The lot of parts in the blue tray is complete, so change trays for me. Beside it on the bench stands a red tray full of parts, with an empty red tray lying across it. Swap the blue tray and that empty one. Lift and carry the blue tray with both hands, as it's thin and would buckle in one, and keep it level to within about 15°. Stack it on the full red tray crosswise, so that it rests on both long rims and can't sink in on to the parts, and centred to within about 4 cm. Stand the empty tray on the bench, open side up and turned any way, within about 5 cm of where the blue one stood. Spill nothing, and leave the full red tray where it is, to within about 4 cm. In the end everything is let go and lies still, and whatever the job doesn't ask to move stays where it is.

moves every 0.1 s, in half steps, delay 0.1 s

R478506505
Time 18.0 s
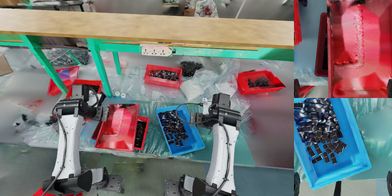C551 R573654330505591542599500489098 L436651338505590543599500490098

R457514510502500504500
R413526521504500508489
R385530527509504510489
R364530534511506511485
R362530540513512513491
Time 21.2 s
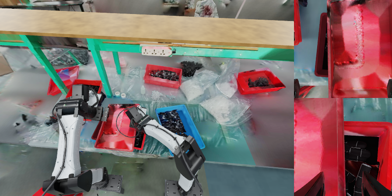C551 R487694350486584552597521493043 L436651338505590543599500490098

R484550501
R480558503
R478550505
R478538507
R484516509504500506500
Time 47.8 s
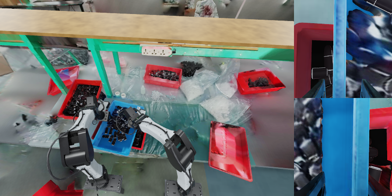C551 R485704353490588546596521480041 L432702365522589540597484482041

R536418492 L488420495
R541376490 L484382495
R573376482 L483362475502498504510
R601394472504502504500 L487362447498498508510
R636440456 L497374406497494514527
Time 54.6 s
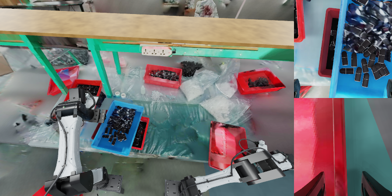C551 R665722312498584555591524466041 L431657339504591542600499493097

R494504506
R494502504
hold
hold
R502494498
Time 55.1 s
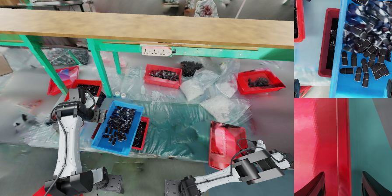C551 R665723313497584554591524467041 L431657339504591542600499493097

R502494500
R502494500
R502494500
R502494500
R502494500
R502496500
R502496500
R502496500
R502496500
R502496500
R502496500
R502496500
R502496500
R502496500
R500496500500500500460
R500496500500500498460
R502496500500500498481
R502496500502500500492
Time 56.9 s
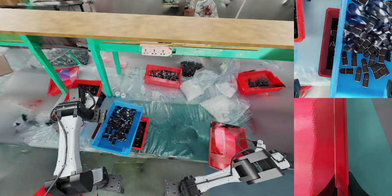C551 R665723313498584554591524467009 L431657339504591542600499493097

R500496500502500500492
R500496502502500500492
R500478504
R500462502
R500448502
R500434502
R496444504
R494460504
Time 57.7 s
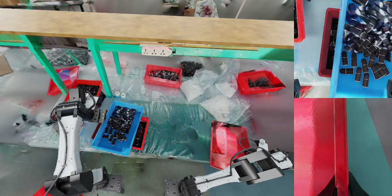C551 R666719313500585553592522466009 L431657339504591542600499493097

R490478505
R490486505502500506492
R492488504
R494486504
R496488504
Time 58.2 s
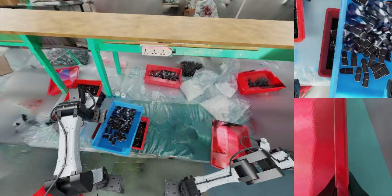C551 R666716313499585553592522466009 L431657339504591542600499493097

R496490504
R496492504
R498494504
R498494506
R500494506
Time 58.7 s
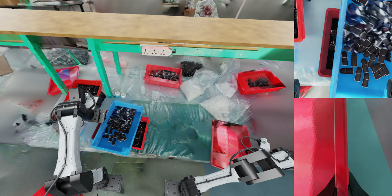C551 R665715312498585553591523466009 L431657339504591542600499493097

R500496504
R500496502
hold
hold
hold
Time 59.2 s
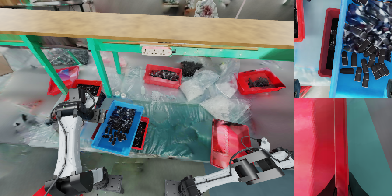C551 R665715313498584554591523467009 L431657339504591542600499493097

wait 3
R494488502
R488472505
R457470520500494500492
R424478538500490500492
R379494561498484504492
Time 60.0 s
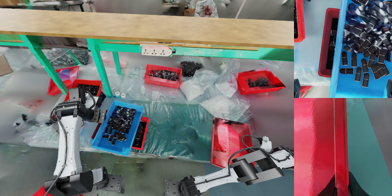C551 R663710314500584555592522467009 L431657339504591542600499493097

R356510576498482504492
R352514580498482502492
R356516578498484500492
R364512576500486496492
R370514575500488496492
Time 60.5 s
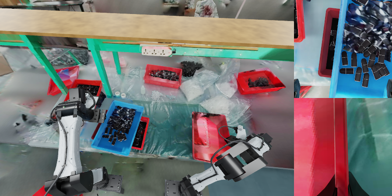C551 R630708330488583554595526482009 L431657339504591542600499493097

R370516573498488494492
R370518575496490494492
R374520573496492494492
R380520571496494494492
R409524559496498494492
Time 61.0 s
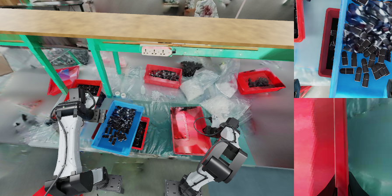C551 R597707346479583552597526498009 L431657339504591542600499493097

R439526548498502494492
R478548529498506492492
R507568516497510490492
R518576507497510490492
R520578507498508492492
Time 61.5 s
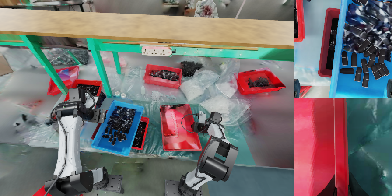C551 R584711352477583551597526501009 L431657339504591542600499493097

R521574509498506492492
R521570509498504492492
R518554507500504492492
R516544505498504492492
R514536503498504492492
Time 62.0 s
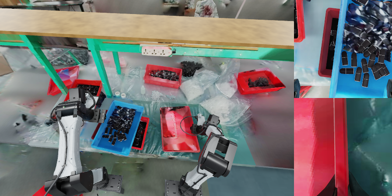C551 R584718353478583551597526500009 L431657339504591542600499493097

R514534503498502492492
R514534501496504494492
R514536499496504494492
R512532497496502494492
R508522498
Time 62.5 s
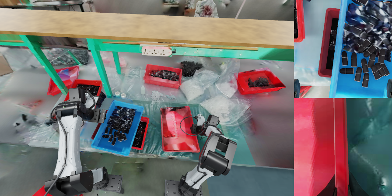C551 R585721353480583551597524499009 L431657339504591542600499493097

R506508502
R504500504
R500498502
hold
hold
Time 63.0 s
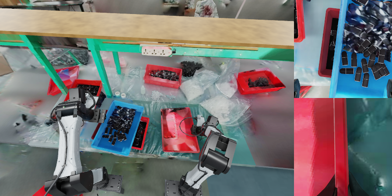C551 R586722353482584551597523498009 L431657339504591542600499493097

R500500500500500500522
R500500500500500500522
R500500498500500500517
hold
R500502496
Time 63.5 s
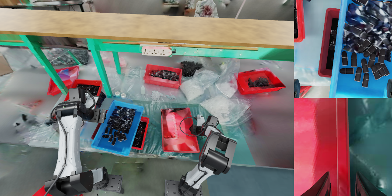C551 R586722354481584551597523498029 L431657339504591542600499493097

R498502496
R504484496
R508466496
R516424495498500500512
R524384499500500498512
R523352487502500498532
R512348467500498500526
R495364448494496502536
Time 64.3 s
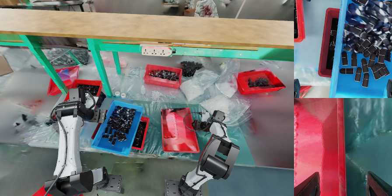C551 R590705355483583553598521498059 L431657339504591542600499493097

R487376441490496505523
R483406445490496507521
R483430453490498507510
R484462463490498507505
R489482475492498504500
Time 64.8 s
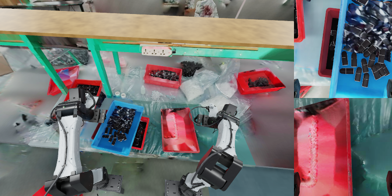C551 R590684349482584552597522498097 L431657339504591542600499493097

R493488482
R497486490
R500484492
R500484494
R502484496
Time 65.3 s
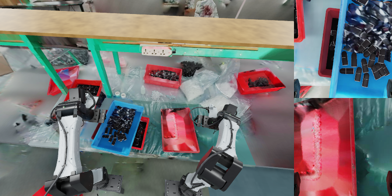C551 R589684347480585549597524497097 L431657339504591542600499493097

R500488498
R500492500
hold
hold
hold
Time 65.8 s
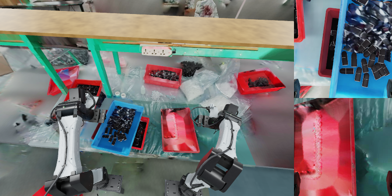C551 R589682346481584550597523498097 L431657339504591542600499493097

hold
hold
hold
hold
hold
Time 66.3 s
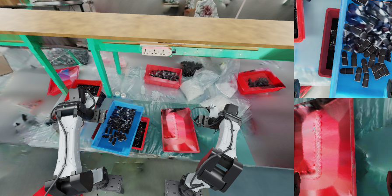C551 R589682346481584550597523498097 L431657339504591542600499493097

hold
hold
hold
hold
hold
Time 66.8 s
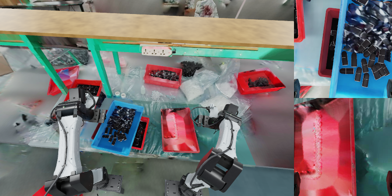C551 R589682346481584550597523498097 L431657339504591542600499493097

done
